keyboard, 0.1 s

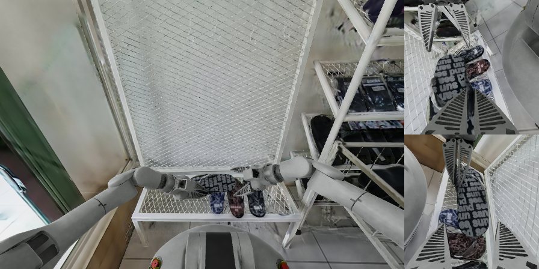R 134 610 564, -57 68 47, -1 -57 82, 109. L -17 646 535, 66 67 32, -15 54 -83, 12. Base. Camera 814, -2 51 86, 100 4 0

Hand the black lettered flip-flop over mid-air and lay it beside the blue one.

R> d8 f6 s3 k1 e4 j1 L> a4 f3 w5 k1 q3 l1 x12
